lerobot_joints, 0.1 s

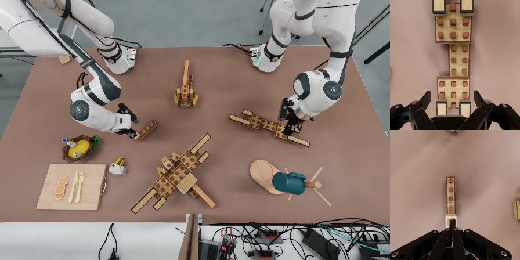R joints -29 30 50 -115 -18 130 -107, 543 -321 127, -12 12 -98, 69 73 1, 1. L joints -45 14 42 -138 -16 148 121, 501 521 92, 1 1 -100, -93 37 -1, 89. Camera 827 28 939, -34 -2 -94, 0 100 -2
{"right_j1.pos": -29.4, "right_j2.pos": 30.0, "right_j3.pos": 49.9, "right_j4.pos": -115.0, "right_j5.pos": -17.5, "right_j6.pos": 130.2, "right_j7.pos": -107.2, "right_grip.pos": 1, "left_j1.pos": -45.4, "left_j2.pos": 13.9, "left_j3.pos": 42.1, "left_j4.pos": -137.7, "left_j5.pos": -15.5, "left_j6.pos": 148.4, "left_j7.pos": 120.7, "left_grip.pos": 100}

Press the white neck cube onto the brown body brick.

{"right_j1.pos": -26.3, "right_j2.pos": 26.0, "right_j3.pos": 46.6, "right_j4.pos": -119.9, "right_j5.pos": -23.8, "right_j6.pos": 135.7, "right_j7.pos": -101.0, "right_grip.pos": 0, "left_j1.pos": -45.4, "left_j2.pos": 13.9, "left_j3.pos": 42.1, "left_j4.pos": -137.7, "left_j5.pos": -15.5, "left_j6.pos": 148.4, "left_j7.pos": 120.7, "left_grip.pos": 100}
